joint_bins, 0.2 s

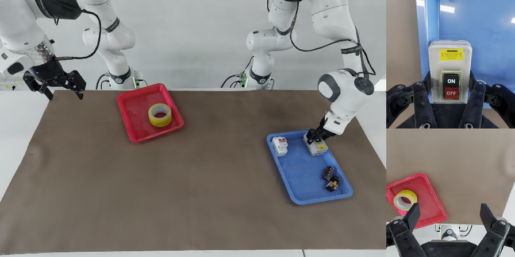R joints 0 1 0 -86 0 84 -1, 541 -403 365, -8 0 -100, 4 -100 0, 89. L joints 0 5 11 -131 -3 136 7, 501 559 42, -1 0 -100, 18 -98 0, 60. Camera 1043 -24 889, -59 3 -81, 2 100 2

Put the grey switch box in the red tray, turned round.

128 128 128 128 128 128 128 255 127 116 128 133 132 111 125 57
